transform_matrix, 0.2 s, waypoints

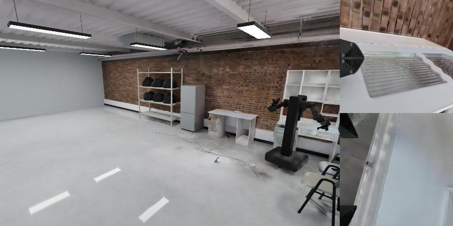R 250 -354 33, 63 38 -68, 52 -85 0, 108. L 265 474 546, 78 -12 61, -15 -99 0, 0. Camera -3850 -1352 1109, 53 82 -23, 84 -54 0
right matrix: 0.580 0.521 0.626 0.250 0.353 -0.853 0.384 -0.354 0.735 -0.002 -0.678 0.033; gripper: 0.108
left matrix: -0.605 -0.148 0.782 0.265 0.089 -0.989 -0.118 0.474 0.791 -0.002 0.612 0.546; gripper: 0.000

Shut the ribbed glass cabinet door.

right matrix: 0.580 0.525 0.623 0.250 0.356 -0.851 0.386 -0.354 0.733 -0.002 -0.681 0.033
left matrix: -0.605 -0.150 0.782 0.277 0.090 -0.989 -0.120 0.447 0.791 -0.002 0.611 0.545
